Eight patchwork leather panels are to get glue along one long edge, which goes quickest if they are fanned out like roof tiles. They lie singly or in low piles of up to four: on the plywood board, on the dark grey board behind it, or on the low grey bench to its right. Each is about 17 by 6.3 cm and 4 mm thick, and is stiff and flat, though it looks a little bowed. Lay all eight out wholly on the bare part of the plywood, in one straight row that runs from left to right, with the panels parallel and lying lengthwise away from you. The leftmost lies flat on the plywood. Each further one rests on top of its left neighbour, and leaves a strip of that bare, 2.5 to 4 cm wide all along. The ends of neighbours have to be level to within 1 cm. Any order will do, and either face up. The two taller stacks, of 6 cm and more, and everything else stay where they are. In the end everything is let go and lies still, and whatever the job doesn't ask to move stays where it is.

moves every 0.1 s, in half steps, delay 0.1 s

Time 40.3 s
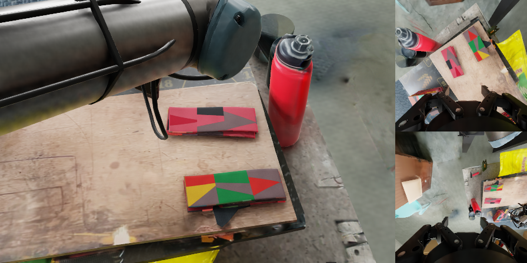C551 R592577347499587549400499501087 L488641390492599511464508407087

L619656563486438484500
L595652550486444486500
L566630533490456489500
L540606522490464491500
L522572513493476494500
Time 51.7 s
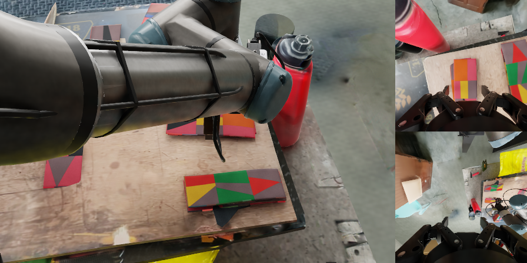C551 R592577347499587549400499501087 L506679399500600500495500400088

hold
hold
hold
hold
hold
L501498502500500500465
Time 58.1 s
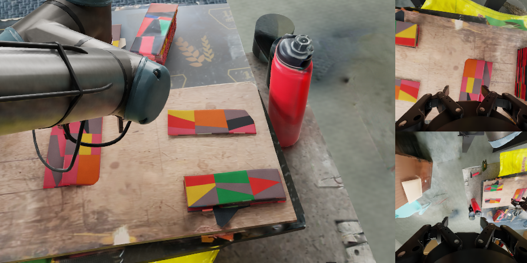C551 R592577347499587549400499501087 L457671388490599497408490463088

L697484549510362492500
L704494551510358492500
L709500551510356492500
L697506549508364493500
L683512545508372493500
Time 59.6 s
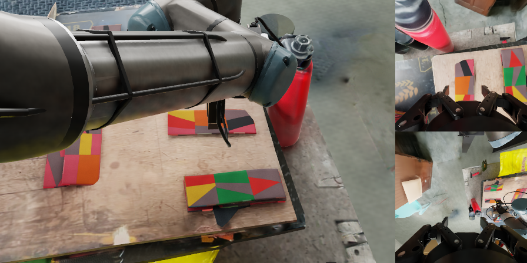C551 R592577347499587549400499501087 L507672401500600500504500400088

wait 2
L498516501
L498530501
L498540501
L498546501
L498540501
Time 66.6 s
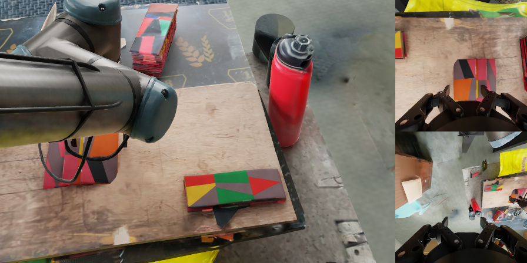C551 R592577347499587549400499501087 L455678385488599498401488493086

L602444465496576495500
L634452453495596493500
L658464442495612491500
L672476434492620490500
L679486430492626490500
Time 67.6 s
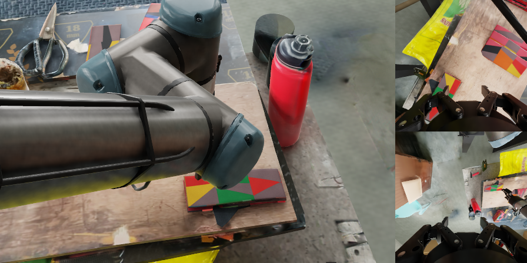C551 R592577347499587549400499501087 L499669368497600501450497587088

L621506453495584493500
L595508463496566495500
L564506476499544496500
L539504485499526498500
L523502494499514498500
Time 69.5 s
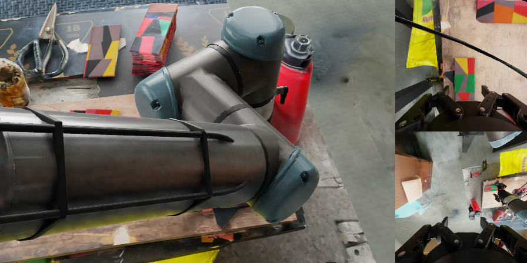C551 R592577347499587549400499501087 L516672362500600499487501599088

L497536499
L496530500
L496524500
L497516499
L497510499
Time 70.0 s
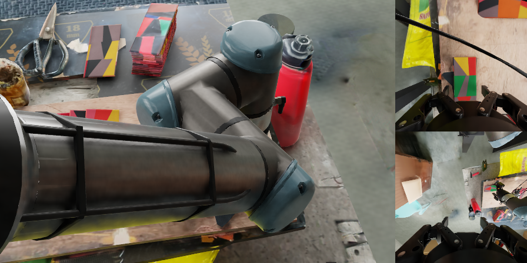C551 R592577347499587549400499501087 L516677362500600499487501599088

L497506499
L497504499
hold
hold
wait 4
L500500500500502500465
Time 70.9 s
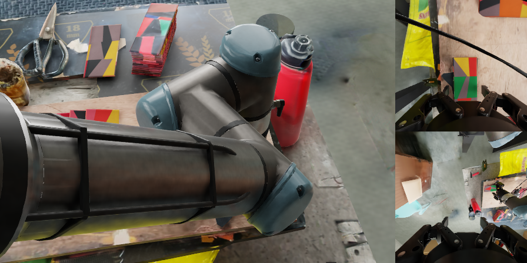C551 R592577347499587549400499501087 L516678361500600499487501599088

L500500500500502500465
L500500500500502500465
hold
L500500500500500500477
L500500500500500500490
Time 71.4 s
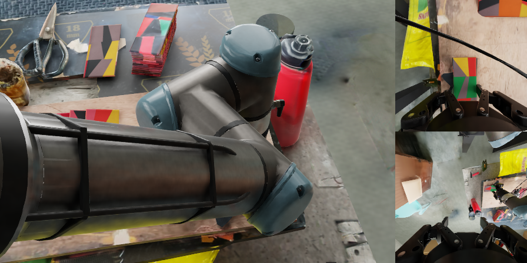C551 R592577347499587549400499501087 L516678361500600499488501599063

L495482504501494502490
L491464505501490502490
L456450520503460503490
L427440538506432504490
L388448554507404506490
L358458567507382508490
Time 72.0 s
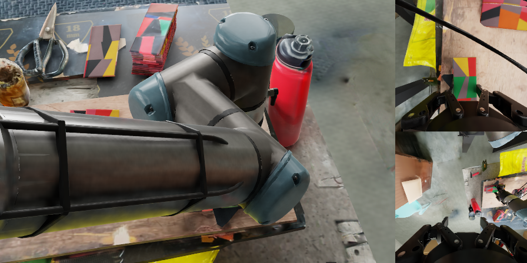C551 R592577347499587549400499501087 L512673364499600500475499597063

L338472575508370510490
L327482579508364510490
L321492581510360509490
L319498582510358509490
L330506576510364509490
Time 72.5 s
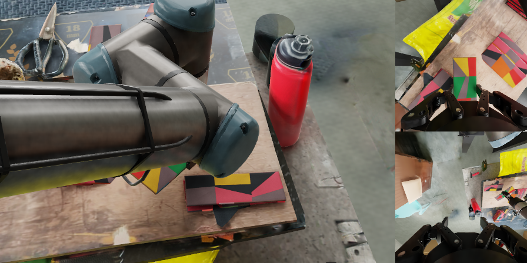C551 R592577347499587549400499501087 L488670375493600501421494561063

L339512572508372510490
L374520557507394508490
L403528544505416507490
L438524527503444503490
L464518518503466501490
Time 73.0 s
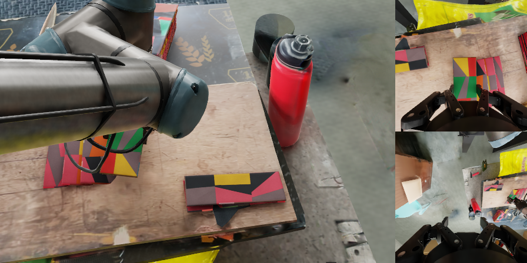C551 R592577347499587549400499501087 L466672384488599500401488504063

L482510509503482501490
L491504505500490500490
L497502503
hold
hold
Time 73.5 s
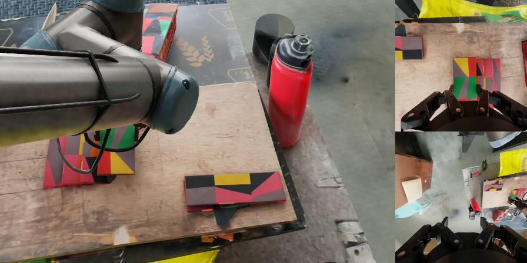C551 R592577347499587549400499501087 L463674386487599499401487492063

hold
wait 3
L500510500
L500520500
L500526500
L499532498
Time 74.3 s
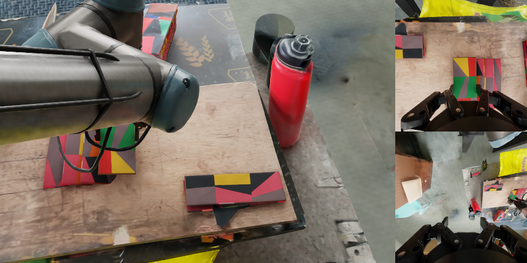C551 R592577347499587549400499501087 L463674386488599498401488492063

L499528498
L499524498
L499516498
L499510498
L500506500
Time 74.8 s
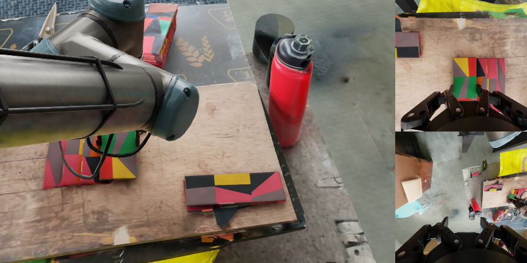C551 R592577347499587549400499501087 L463678386488599498401488492063

L500504500
hold
hold
hold
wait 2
L500498500500500500525
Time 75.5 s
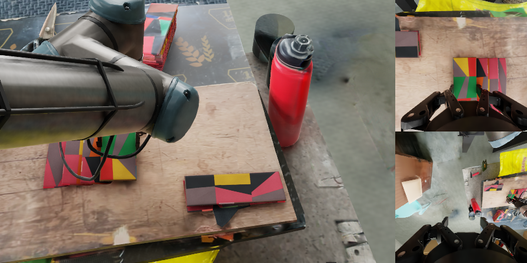C551 R592577347499587549400499501087 L463679386488599498401488492063

L500498500500500500525
L504480499502496499525
L507462495502490499525
L542448480504460499519
L577438465505432496500
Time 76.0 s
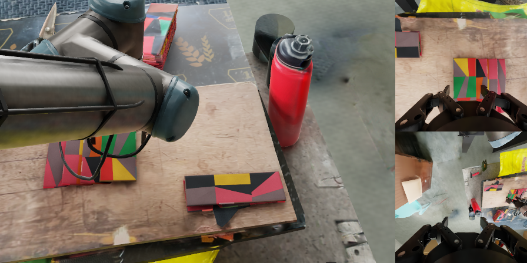C551 R592577347499587549400499501087 L463677386488599498401487490086

L615444449509402495500
L643454437508380493500
L659468429510368492500
L670480423510360492500
L675488420510358492500
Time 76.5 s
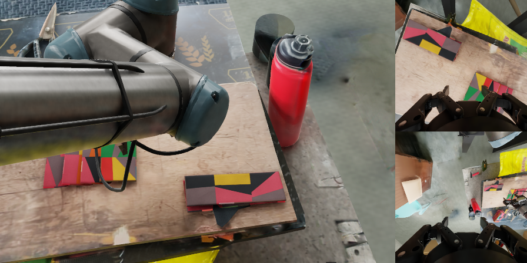C551 R592577347499587549400499501087 L480670378491600497418491444088

L677494420510356492500
L672500422510360492500
L666504424509364490500
L638510436508386493500
L610516447506406493500
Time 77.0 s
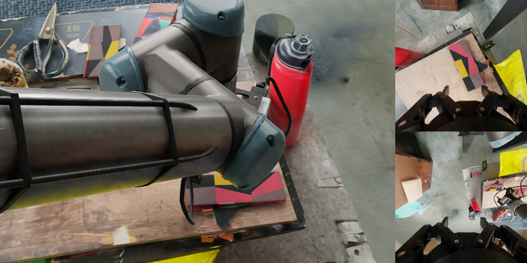C551 R592577347499587549400499501087 L504669367497600498474498403088

L574514464503438497500
L543512478501462497500
L523508487501480497500
L512504493500490500500
L506502498
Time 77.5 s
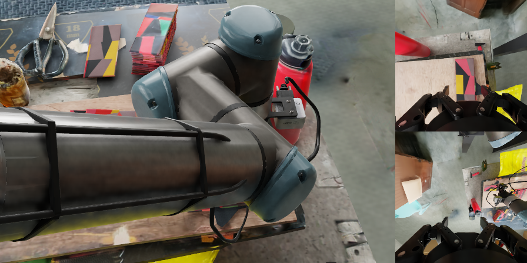C551 R592577347499587549400499501087 L515671362500600500507500400088

hold
hold
hold
hold
hold
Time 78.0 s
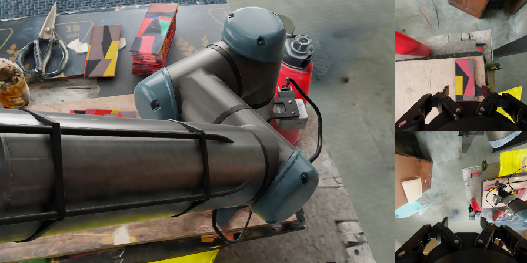C551 R592577347499587549400499501087 L516671362499600500508500400088

hold
L500510500
L498522501
L498532501
L497540499
L497538499
L497536499
L497528499
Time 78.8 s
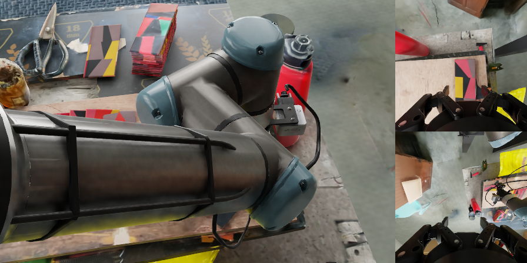C551 R592577347499587549400499501087 L516675362499600500508500400088

L497522499
L497516499
L498510501
L498506501
L498504501
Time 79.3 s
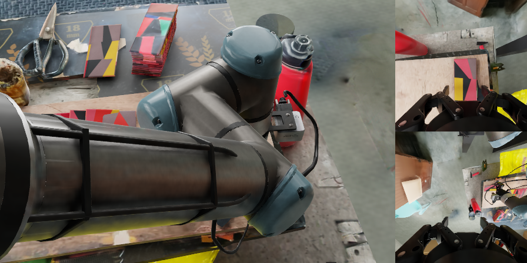C551 R592577347499587549400499501087 L516678362499600500508500400088

hold
hold
hold
L497502499499500498465
L497500499499500498465
L499500498499502498465
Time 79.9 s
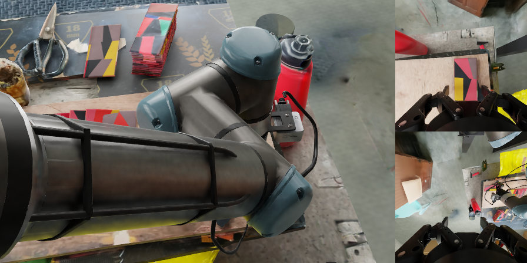C551 R592577347499587549400499501087 L516679362499600500508500400088

hold
L502498499502502499477
L503498501502500499492
L499480503500504500492
L495462504501510502492
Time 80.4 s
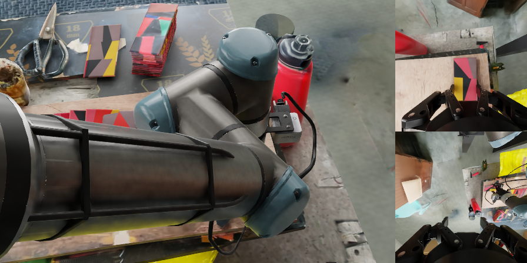C551 R592577347499587549400499501087 L516679362500600500507500400062

L466448519497542503490
L438436535495570504490
L407444554494598507490
L383454564492618507490
L367470573492630507490
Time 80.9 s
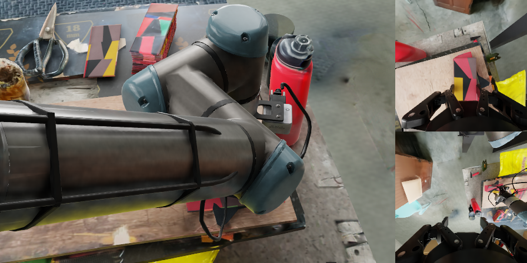C551 R592577347499587549400499501087 L509672365498600498482498402062

L358480578490636508490
L354490579490638508490
L351496583490640508490
L356506579490636508490
L360514577490632508490
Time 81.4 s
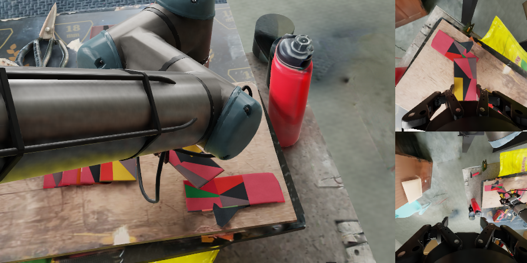C551 R592577347499587549400499501087 L489669377493600497423493437061

L386524561492610507490
L411530548494590507490
L443524532495560504490
L466518519497536503490
L482512509499520503490
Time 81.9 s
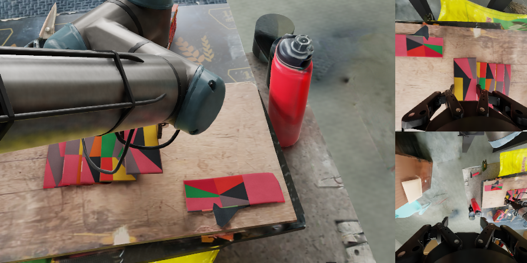C551 R592577347499587549400499501087 L473672386488599499402488486061

L491508503498510501490
L494506502
L496504501
L498504501
hold
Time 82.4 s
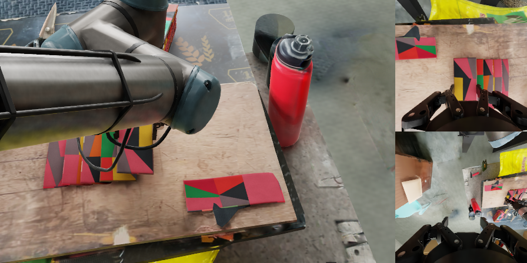C551 R592577347499587549400499501087 L471673386488599499401488493061

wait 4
L500510500
L501520502
L501528502
L499532503
L498528501
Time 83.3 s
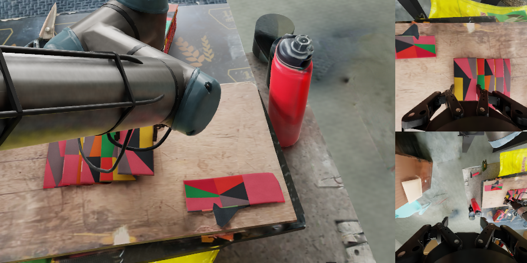C551 R592577347499587549400499501087 L471675387488599499401488492061

L498524501
L498516501
L497510499
L497506499
L499504498
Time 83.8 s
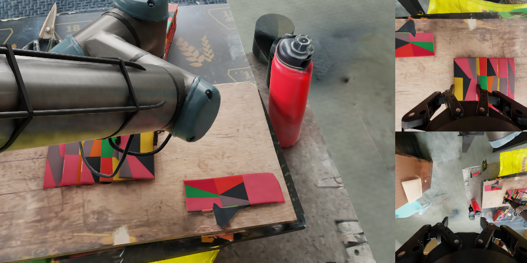C551 R592577347499587549400499501087 L471678387488599499401488492061

hold
hold
hold
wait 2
L500498500501500502527
L500498500501500502527
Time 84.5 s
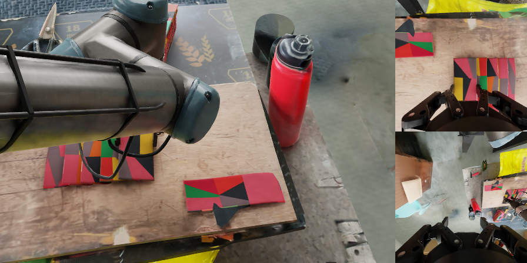C551 R592577347499587549400499501087 L471678387488599499401488492061

L504482499500504500527
L506464498500508500527
L535450481499538496520
L564438466496566495500
L596446448495596491500
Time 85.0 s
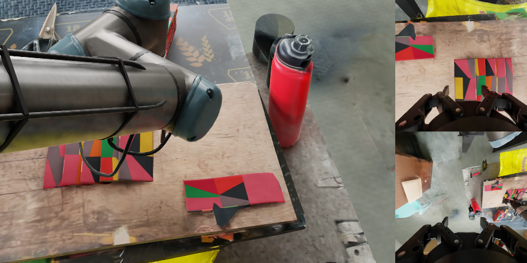C551 R592577347499587549400499501087 L472675386488599499401488498088

L617456431493614492500
L633470421492626490500
L642482416492632490500
L647490414492636490500
L649496413492638490500
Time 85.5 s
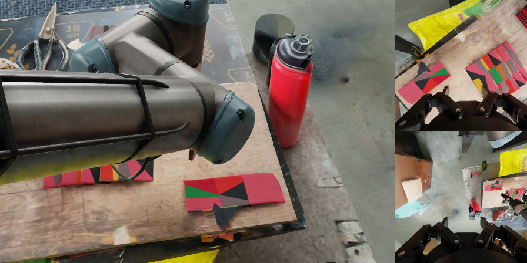C551 R592577347499587549400499501087 L489670376492600501416493553088

L643504415494632489500
L638508417494628489500
L612516433495606491500
L587524447495586493500
L556520467496558495500
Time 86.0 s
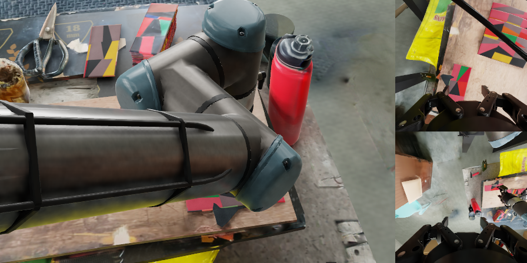C551 R592577347499587549400499501087 L510670364498600501467498594088

L533516479497536497500
L517510489497518499500
L509506495499508498500
L506502498
hold
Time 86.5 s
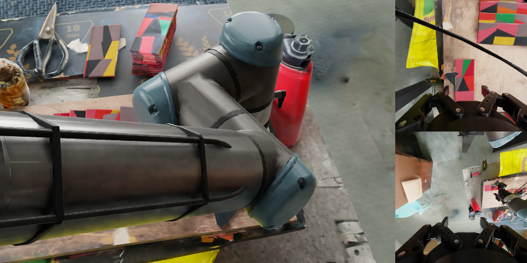C551 R592577347499587549400499501087 L515672361500600500486500599088

hold
hold
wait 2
L498512501
L498522501
L498532501
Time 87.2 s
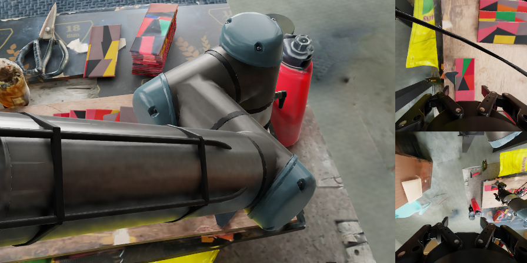C551 R592577347499587549400499501087 L516673361500600500486500599088

L498538501
L498536501
L498534501
L498526501
L498522501
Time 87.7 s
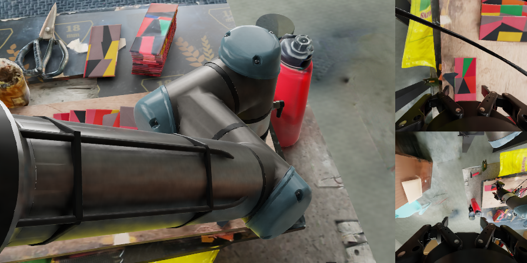C551 R592577347499587549400499501087 L516678361500600500486500599088

L498514501
L498508501
L498504501
hold
hold
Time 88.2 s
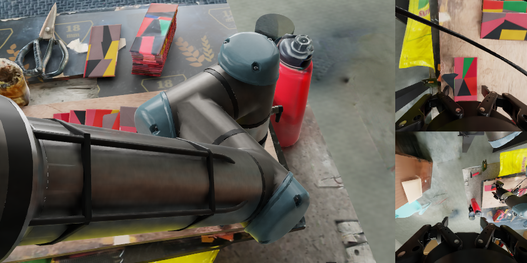C551 R592577347499587549400499501087 L516680361500600500486500599088

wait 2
L498500501500502500465
L500500500500502500465
L500500500500502500465
hold
L500500500500500500477
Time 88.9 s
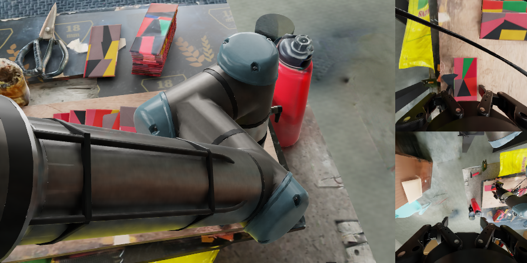C551 R592577347499587549400499501087 L515680361500600500486500599070

L500500500500500500490
L498482501501496502490
L499464503501490502490
L476444517501460504490
L457428535504430505490
L429434556507404508490
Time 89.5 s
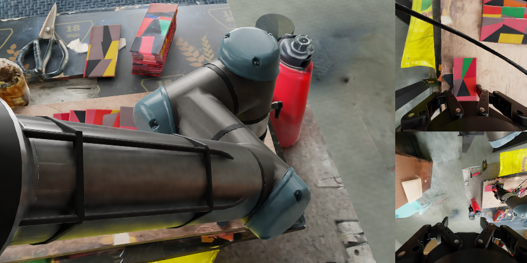C551 R592577347499587549400499501087 L514677361499600500481500598063

L409444570508384510490
L393460580510374509490
L384472585510368509490
L379484589510366509490
L378492592510366511490
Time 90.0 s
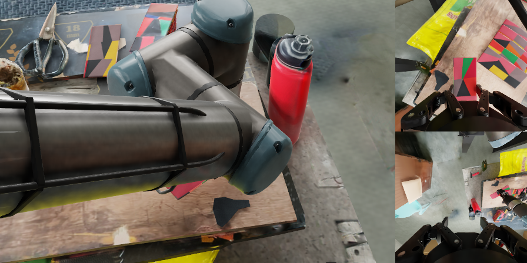C551 R592577347499587549400499501087 L501670371494600502430494571063

L381502589510370511490
L384512585509372512490
L406522569507392508490
L428528552507410506490
L453524534504440505490
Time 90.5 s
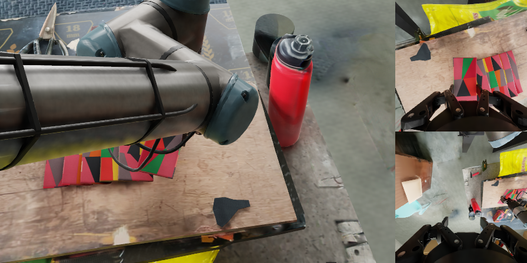C551 R592577347499587549400499501087 L484671384487599500402487513063

L473516520503464503490
L487510511501480502490
L493504505500490500490
hold
hold
